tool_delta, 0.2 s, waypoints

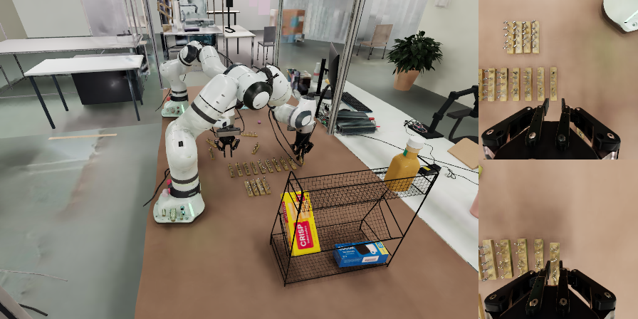R 346 819 1215, 2 100 -1, 98 -1 19, 22. L -60 782 1185, 3 98 -18, -98 0 -17, 34. Camera 865, 0 57 82, 100 0 0

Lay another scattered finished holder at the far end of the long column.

R502498498502500500478 L522489536501498498499
